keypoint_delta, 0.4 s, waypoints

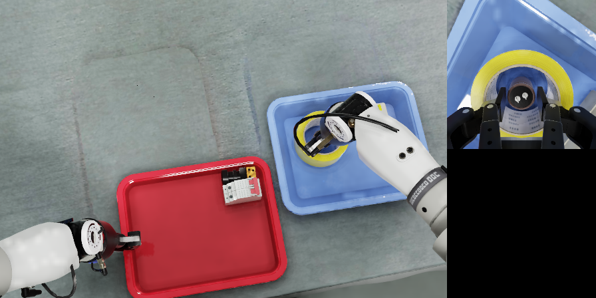R 207 1116 330, -9 99 10, 76 1 65, 41. L -197 1131 108, 26 97 3, 96 -26 10, 18. Camera 1159, 0 96 26, 100 0 0

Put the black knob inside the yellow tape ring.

R496453496498500497504500504 L500500500483505498518496501
